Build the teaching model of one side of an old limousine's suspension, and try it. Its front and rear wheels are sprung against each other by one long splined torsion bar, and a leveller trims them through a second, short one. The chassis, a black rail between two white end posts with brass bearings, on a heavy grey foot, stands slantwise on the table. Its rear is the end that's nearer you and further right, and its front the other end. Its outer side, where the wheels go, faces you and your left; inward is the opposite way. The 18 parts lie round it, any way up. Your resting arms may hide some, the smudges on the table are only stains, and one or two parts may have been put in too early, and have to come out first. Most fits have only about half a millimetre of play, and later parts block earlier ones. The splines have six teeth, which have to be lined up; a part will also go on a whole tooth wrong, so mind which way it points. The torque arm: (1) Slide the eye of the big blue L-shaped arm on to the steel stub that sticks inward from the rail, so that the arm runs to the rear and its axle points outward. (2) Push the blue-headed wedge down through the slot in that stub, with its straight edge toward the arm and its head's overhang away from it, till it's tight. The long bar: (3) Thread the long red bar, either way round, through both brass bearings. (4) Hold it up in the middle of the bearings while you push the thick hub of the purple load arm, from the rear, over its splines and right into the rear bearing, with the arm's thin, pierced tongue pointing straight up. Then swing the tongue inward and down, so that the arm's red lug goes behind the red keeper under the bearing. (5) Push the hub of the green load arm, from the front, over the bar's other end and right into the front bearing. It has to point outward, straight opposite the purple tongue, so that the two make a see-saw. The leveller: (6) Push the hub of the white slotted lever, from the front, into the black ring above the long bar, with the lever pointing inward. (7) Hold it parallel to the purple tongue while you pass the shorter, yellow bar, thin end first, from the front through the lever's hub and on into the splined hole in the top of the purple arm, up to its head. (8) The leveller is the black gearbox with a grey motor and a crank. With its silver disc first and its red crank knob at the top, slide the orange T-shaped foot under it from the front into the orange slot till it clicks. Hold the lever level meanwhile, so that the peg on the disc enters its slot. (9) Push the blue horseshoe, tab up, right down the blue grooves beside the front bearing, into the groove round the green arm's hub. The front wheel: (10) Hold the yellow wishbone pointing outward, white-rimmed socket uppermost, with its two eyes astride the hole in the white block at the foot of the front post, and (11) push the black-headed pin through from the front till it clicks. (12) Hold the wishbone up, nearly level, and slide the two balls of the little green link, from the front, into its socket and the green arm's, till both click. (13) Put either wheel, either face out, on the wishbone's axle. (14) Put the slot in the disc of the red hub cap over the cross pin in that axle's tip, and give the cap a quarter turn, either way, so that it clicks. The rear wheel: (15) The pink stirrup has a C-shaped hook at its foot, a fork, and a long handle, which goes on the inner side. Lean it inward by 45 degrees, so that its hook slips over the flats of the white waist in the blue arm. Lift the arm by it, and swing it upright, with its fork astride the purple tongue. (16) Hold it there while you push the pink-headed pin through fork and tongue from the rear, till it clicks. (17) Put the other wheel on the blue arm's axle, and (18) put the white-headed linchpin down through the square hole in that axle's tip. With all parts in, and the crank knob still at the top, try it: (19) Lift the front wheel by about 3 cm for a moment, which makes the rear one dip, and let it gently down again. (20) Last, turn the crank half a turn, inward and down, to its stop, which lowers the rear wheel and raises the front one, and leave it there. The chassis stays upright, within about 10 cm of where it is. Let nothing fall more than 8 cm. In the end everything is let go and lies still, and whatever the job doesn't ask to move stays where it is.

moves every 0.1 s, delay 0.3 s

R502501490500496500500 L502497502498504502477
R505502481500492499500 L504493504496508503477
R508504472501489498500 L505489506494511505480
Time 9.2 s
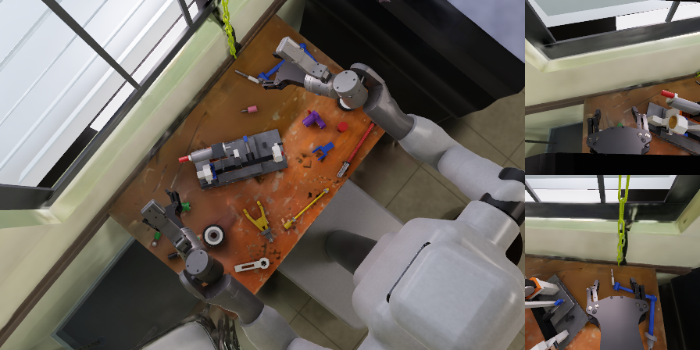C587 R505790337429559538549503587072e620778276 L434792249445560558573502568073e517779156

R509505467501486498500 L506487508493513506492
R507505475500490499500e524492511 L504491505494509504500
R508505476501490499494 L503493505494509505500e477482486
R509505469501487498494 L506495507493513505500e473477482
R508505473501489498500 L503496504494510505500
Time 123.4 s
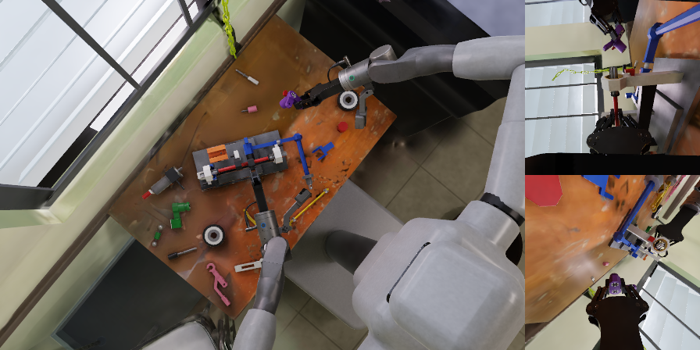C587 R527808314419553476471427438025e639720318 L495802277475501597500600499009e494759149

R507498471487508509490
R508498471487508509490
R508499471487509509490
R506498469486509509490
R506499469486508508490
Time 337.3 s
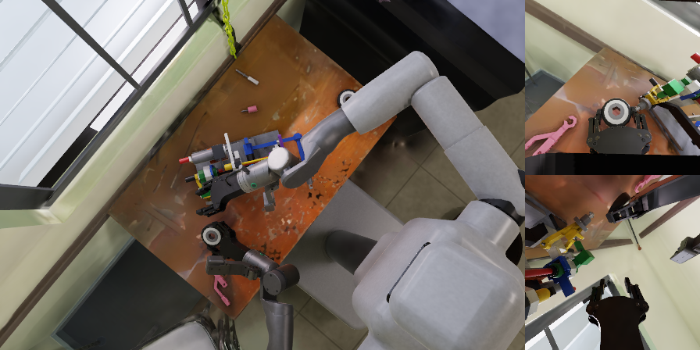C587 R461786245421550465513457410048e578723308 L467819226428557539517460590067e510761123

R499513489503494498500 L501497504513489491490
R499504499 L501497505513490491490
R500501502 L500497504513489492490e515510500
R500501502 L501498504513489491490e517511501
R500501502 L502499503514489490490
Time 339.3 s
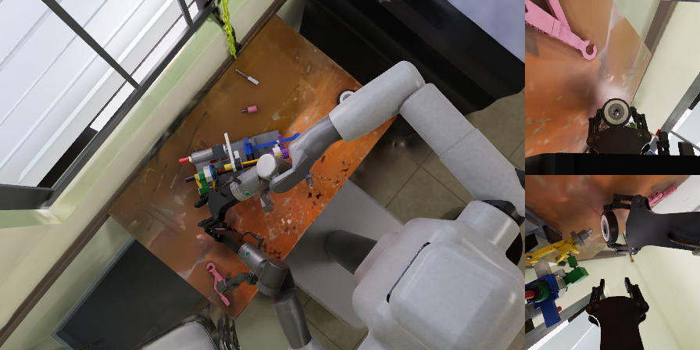C587 R460792240427554459521461410048e573723304 L470819233440567544428431506067e543779131

L499509501512489491490
L499509500510490492490e534505524
L500506499506494495490e527503520
L499503501503496497490
L497500504502498499490
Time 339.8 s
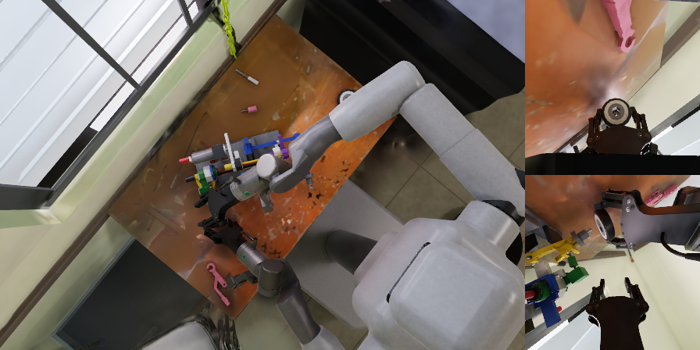C587 R460792240427554459521461410048e573723304 L470822234442566547420445478067e555782138

L497498508502498499490
L496498508
L496497508502499500490
L497497505
L498498502
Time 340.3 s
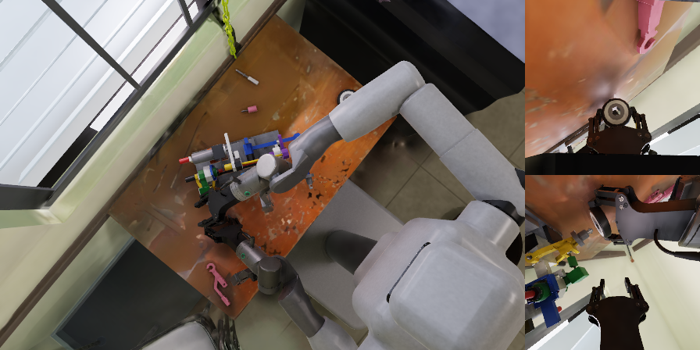C587 R460792240427554459521461410048e573723304 L470824236442567547418449473067e560783144

L498498501
L498497501
L498497501
L498497501
L498497501
L498497501
L499498500
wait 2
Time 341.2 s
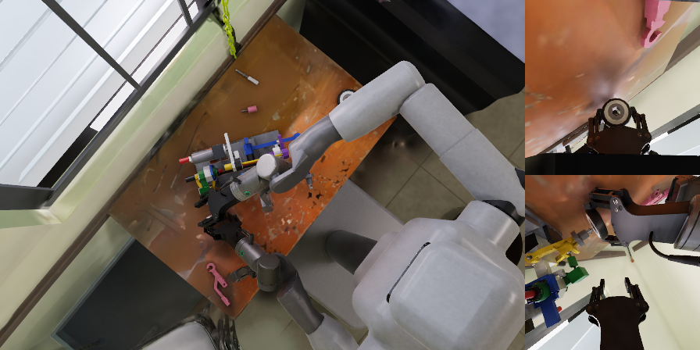C587 R460792240427554459521461410048e573723304 L470824237442566547419449472067e560783145

hold
L499499502
L498498505501499500490
L498498506
L499499506
L499499507
L500499506
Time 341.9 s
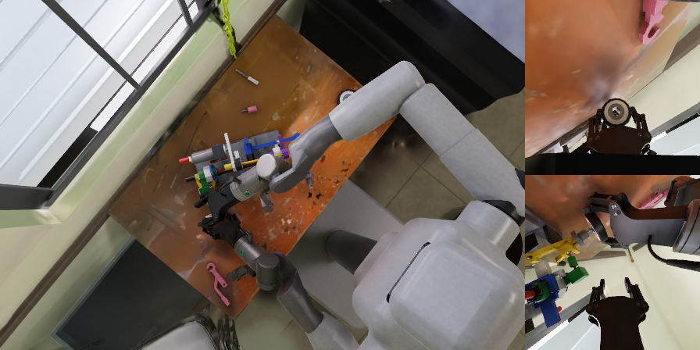C587 R460792240427554459521461410048e573723304 L469823238441566547419449470067e560783146

L501499505
L501498505
L501498505
L501498505
L501498505
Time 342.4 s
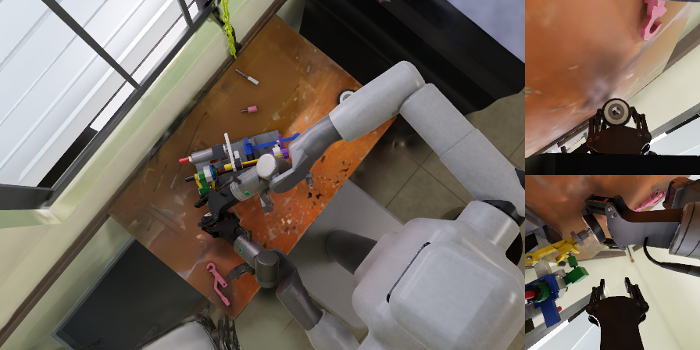C587 R460792240427554459521461410048e573723304 L468823239441566546419449470067e560784147

L501498505
L501498505
L501498505
L501498505
L501498505
L501498505
L501498505
L501498505
L502499503
L503500501502501501490
L504500499
L504501496501501501490
L502501497
L501502498
L500500502
L499500504
L499499507
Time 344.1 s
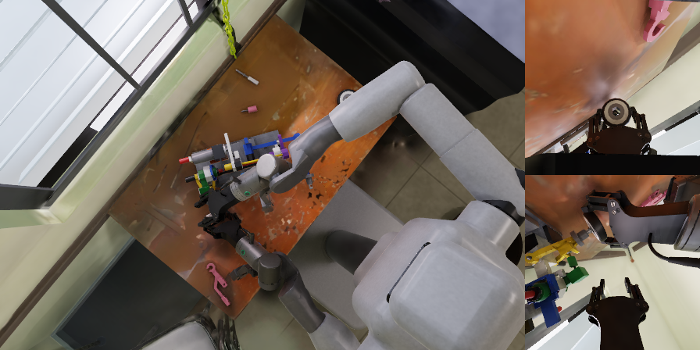C587 R460792240427554459521461410048e573723304 L469823239441564549420449470067e561783146

L499499508
L500499507
L501498506
L502498506
L502498506
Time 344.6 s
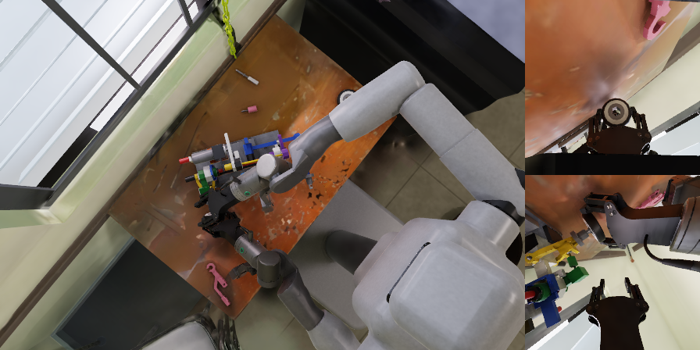C587 R460792240427554459521461410048e573723304 L468823239440565547420448470067e561784147

L502498506
L502498506
L502498506
L502498506
L502498506
L502498506
L502498506
L502497506
L502497506
L502498504
L503499502
L504499500
L503499498
L502500498
L501501498
hold
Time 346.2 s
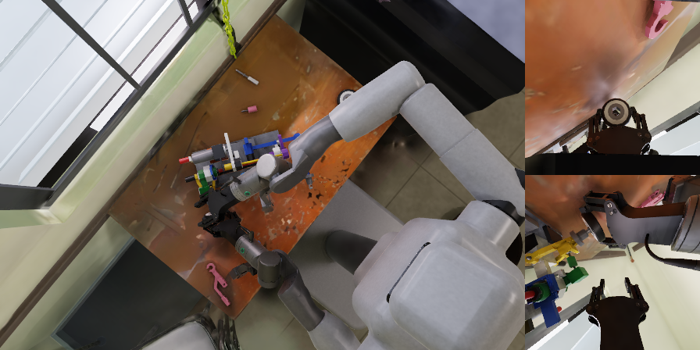C587 R460792240427554459521461410048e573723304 L469823239441564549420449470067e561783147

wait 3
L499500502
L498499504
L498498505
L499498506
L500499506
L501498505
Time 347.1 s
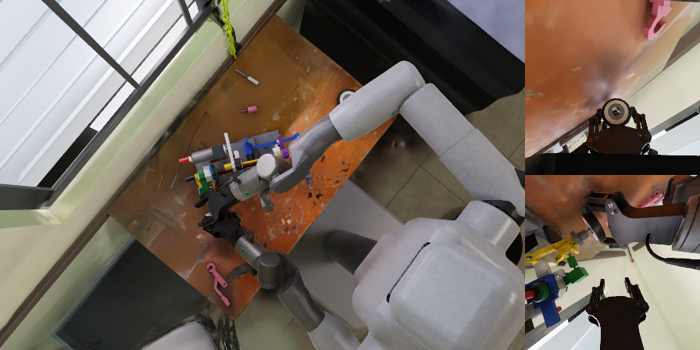C587 R460792240427554459521461410048e573723304 L469823239440564548420448470067e561783147

L501498505
L501497505
L501497505
L501497505
L501497505
L501497505
L501498505
L501498505
L501497505
L501497505
L501497505
L503498502
L504499500
L504500499
L502500499
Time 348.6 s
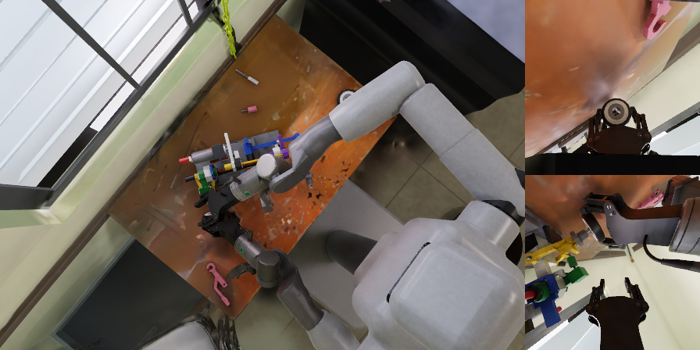C587 R460792240427554459521461410048e573723304 L469823239441565548420448470067e560784147

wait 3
L500500500
L499500502
L499500504
L499499506
L500499506
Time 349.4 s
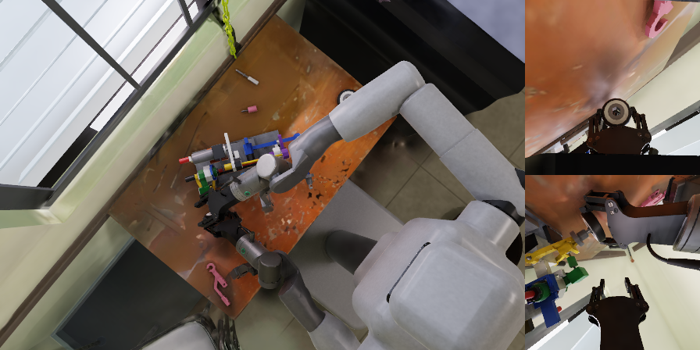C587 R460792240427554459521461410048e573723304 L469823240441564549420449470067e561783147

L500498505
L501497505
L501497505
L501497505
L501497505
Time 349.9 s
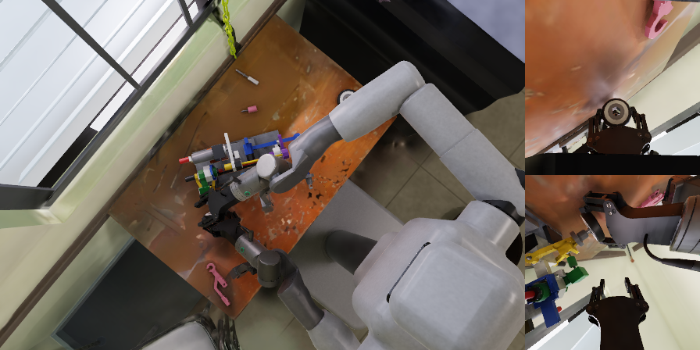C587 R460792240427554459521461410048e573723304 L469823240440565547420448470067e561784147

L501497505
L501497505
L501497505
L501497505
L501497505
L501497505
L501497505
L501497503
L502498501
L502498499501500500490
L502499497
L501500497
L500501498
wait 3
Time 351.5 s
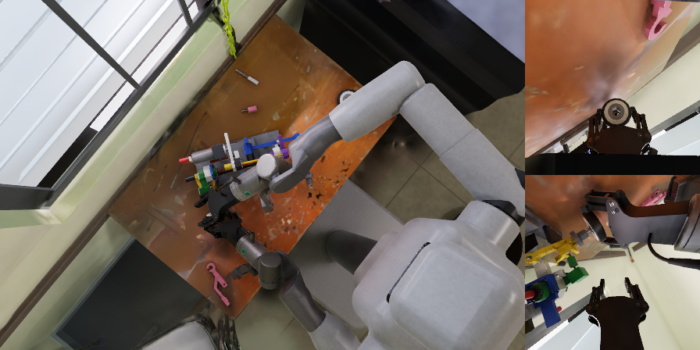C587 R460792240427554459521461410048e573723304 L470823239441564548420449470067e562783146

hold
L501501500
L502501500
L502501500
hold
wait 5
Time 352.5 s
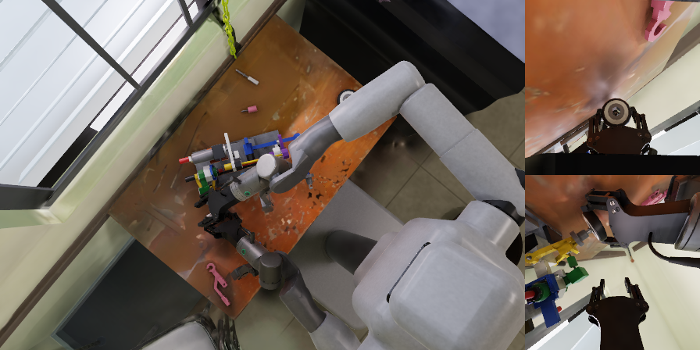C587 R460792240427554459521461410048e573723304 L470823239441564548420449469067e562783147

L500499502
L499499503
L498499505
L498499505
L498499505
L498499505
L499500503
hold
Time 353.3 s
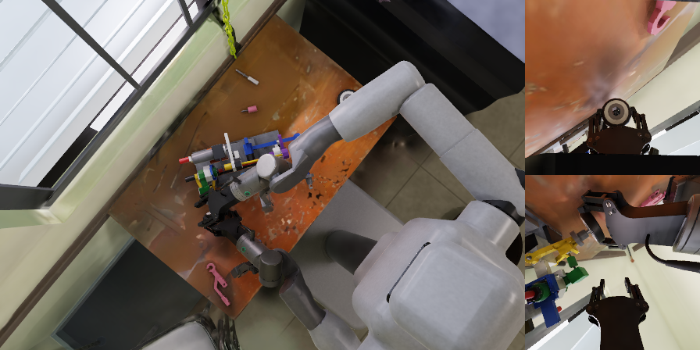C587 R460792240427554459521461410048e573723304 L470823241440564548420449469067e561784148

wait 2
L499500503
L499499505
L499498506
L498499506
L498499503
